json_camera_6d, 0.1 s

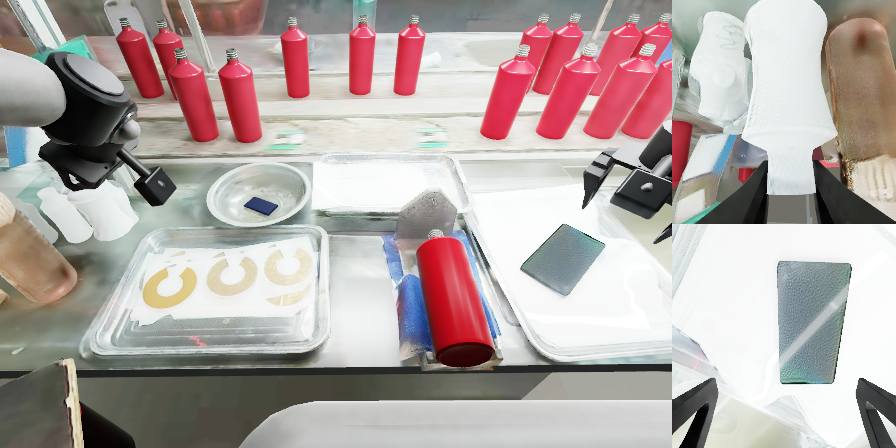R 406 -9 471, 0 72 70, -65 -53 55, 89. L -378 -67 489, -69 42 59, -18 70 -69, 26. Base. Camera 467, -1 -71 -70
{"right": {"position": [0.406, -0.009, 0.471], "rotation": [-0.763, 0.453, -0.460, -0.646, -0.530, 0.549], "gripper": 0.089}, "left": {"position": [-0.378, -0.067, 0.489], "rotation": [0.703, 0.584, 0.406, -0.179, 0.697, -0.694], "gripper": 0.026}, "base": [0.000, 0.000, 0.000]}

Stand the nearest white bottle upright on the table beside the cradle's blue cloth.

{"right": {"position": [0.407, -0.009, 0.471], "rotation": [-0.764, 0.454, -0.460, -0.646, -0.531, 0.549], "gripper": 0.090}, "left": {"position": [-0.370, -0.066, 0.487], "rotation": [0.699, 0.596, 0.395, -0.198, 0.693, -0.693], "gripper": 0.000}, "base": [0.000, 0.000, 0.000]}
